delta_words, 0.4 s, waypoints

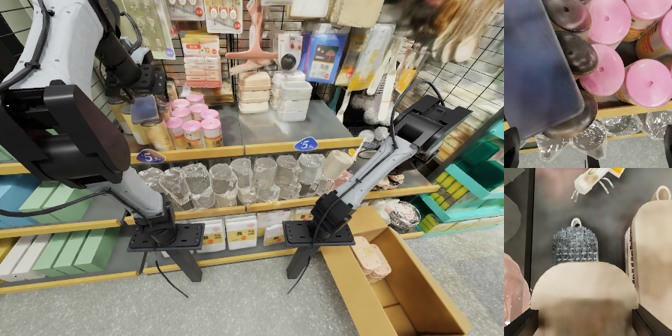R 555 591 563, -14 83 54, 99 7 14, 52. L -288 249 506, 1 88 47, 100 -2 3, 96. Camera 469, 2 72 69, 100 -2 0

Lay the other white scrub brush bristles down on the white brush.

R left 31 down 37 away 48 tipnear 2 tipleft 3 close 40 L down 1 away 1 tipaway 0 open 1
